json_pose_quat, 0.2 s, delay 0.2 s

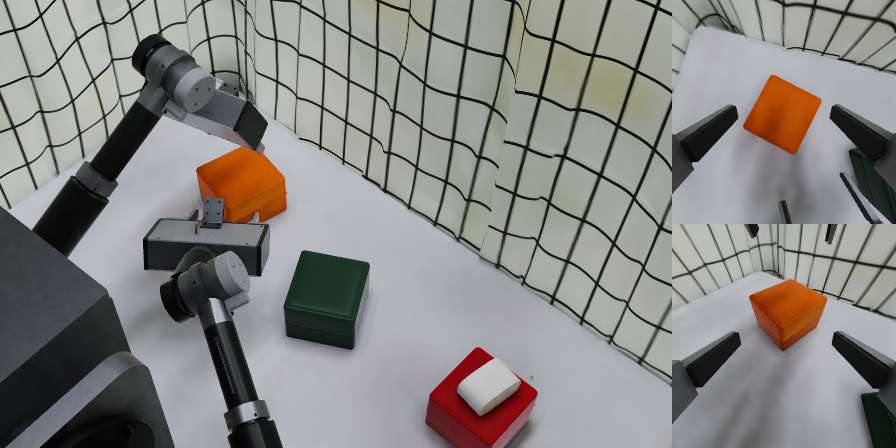R 459 182 112, 69 49 -53, 58 -81 0, 82. L 550 245 165, 45 10 -89, 21 -98 0, 81. Camera -55 -454 1092, 48 40 -78, 64 -77 0
{"right": {"position": [0.459, 0.182, 0.112], "rotation": [0.149, -0.832, -0.266, -0.463], "gripper": 0.082}, "left": {"position": [0.550, 0.245, 0.165], "rotation": [0.027, -0.965, -0.104, -0.238], "gripper": 0.081}}

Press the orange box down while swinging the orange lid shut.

{"right": {"position": [0.458, 0.181, 0.114], "rotation": [0.149, -0.832, -0.266, -0.462]}, "left": {"position": [0.550, 0.245, 0.169], "rotation": [0.027, -0.965, -0.105, -0.238], "gripper": 0.082}}
